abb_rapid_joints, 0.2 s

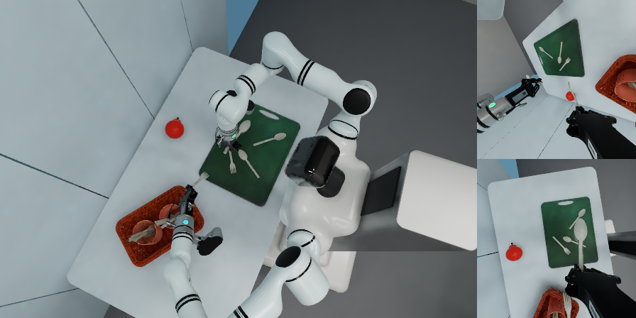R joints 81 85 -127 -85 -95 -97 -6, 308 -74 262, 1 0 -100, -98 20 -1, 9. L joints -34 -47 145 100 13 23 44, 371 121 291, 37 -73 -58, 33 69 -65, 1. Camera 138 242 1312, 11 -26 -96, -92 -39 0
T_ROB_R: MoveAbsJ [81.2,85.4,-127.4,-84.6,-94.9,-96.7,-6.2], vmax, fine, tool0;
T_ROB_R: g_MoveTo 8.7;
T_ROB_L: MoveAbsJ [-33.8,-46.8,145.0,99.8,12.9,23.4,44.1], vmax, fine, tool0;
T_ROB_L: g_MoveTo 1.4;

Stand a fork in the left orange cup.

T_ROB_R: g_MoveTo 0.0;
T_ROB_L: MoveAbsJ [-35.8,-43.4,145.2,97.4,13.9,26.5,44.2], vmax, fine, tool0;
T_ROB_L: g_MoveTo 0.0;
